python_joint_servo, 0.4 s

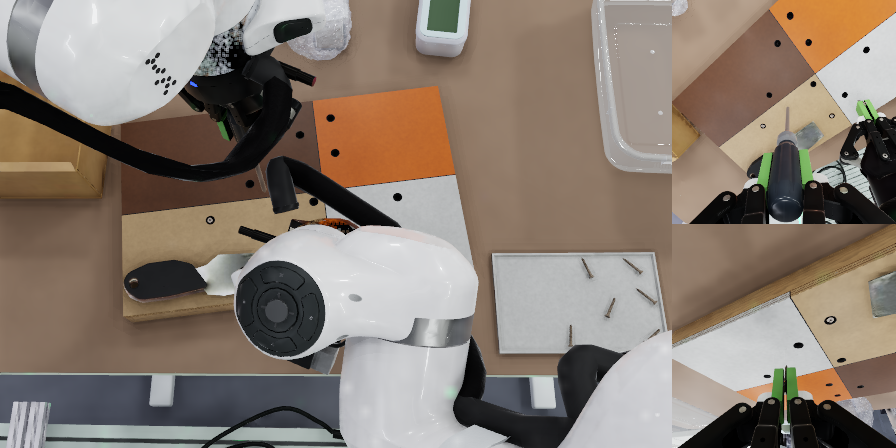R joints 47 5 6 -126 -39 134 -79, 409 4 93, 44 -15 -88, 32 95 0, 5. L joints -20 -1 -12 -106 0 105 -5, 474 117 240, 0 0 -100, -42 -91 0, 27. Camera 153 0 856, 34 3 -94, 1 -100 -3
right.servo_j([0.827, 0.079, 0.104, -2.196, -0.689, 2.330, -1.374])
right.gripper.move(0.005)
left.servo_j([-0.343, -0.017, -0.210, -1.849, 0.004, 1.838, -0.088])
left.gripper.move(0.027)

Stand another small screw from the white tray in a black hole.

right.servo_j([0.842, 0.131, 0.103, -2.200, -0.859, 2.385, -1.276])
right.gripper.move(0.000)
left.servo_j([-0.346, -0.016, -0.214, -1.848, 0.013, 1.839, -0.468])
left.gripper.move(0.000)
